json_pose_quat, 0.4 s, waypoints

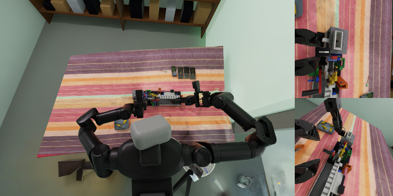R 356 -195 254, 23 71 -67, 38 -70 -61, 48. L 389 42 176, 52 -5 -85, -2 -100 4, 24. Camera 66 0 1286, 30 0 -96, -5 -100 -2
{"right": {"position": [0.356, -0.195, 0.254], "rotation": [0.362, -0.904, -0.139, -0.180], "gripper": 0.048}, "left": {"position": [0.389, 0.042, 0.176], "rotation": [0.024, 0.962, -0.003, 0.271], "gripper": 0.024}}

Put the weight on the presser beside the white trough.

{"right": {"rotation": [0.362, -0.904, -0.138, -0.180], "gripper": 0.049}, "left": {"position": [0.397, 0.017, 0.173], "rotation": [0.012, 0.965, -0.023, 0.262], "gripper": 0.000}}
